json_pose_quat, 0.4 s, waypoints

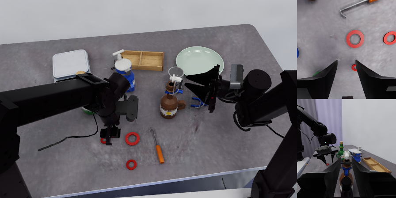R 333 -153 193, 35 93 7, 94 -35 1, 29. L 282 88 49, 13 -9 -99, -98 12 -14, 46. Camera -117 14 717, 60 -6 -80, -10 -100 0
{"right": {"position": [0.333, -0.153, 0.193], "rotation": [0.413, -0.558, -0.393, -0.603], "gripper": 0.029}, "left": {"position": [0.282, 0.088, 0.049], "rotation": [0.018, -0.657, 0.750, -0.077], "gripper": 0.046}}

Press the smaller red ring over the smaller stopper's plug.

{"right": {"position": [0.334, -0.154, 0.192], "rotation": [0.411, -0.562, -0.386, -0.605], "gripper": 0.030}, "left": {"position": [0.266, 0.125, 0.039], "rotation": [0.133, -0.593, 0.791, 0.074], "gripper": 0.045}}
